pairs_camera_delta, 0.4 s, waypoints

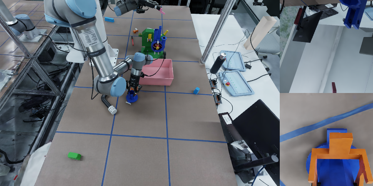R -68 7 1148, -22 86 45, 90 36 -26, 49. L 141 -619 1049, 75 60 -28, 59 -43 68, 14. Camera 1012, 0 -57 -82

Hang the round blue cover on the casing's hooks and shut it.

R: position x=+0 y=-14 z=-19 rotation rx=+0.1 ry=+0.0 rz=+0.0 grip=-41 | L: position x=+0 y=+0 z=+0 grip=-14
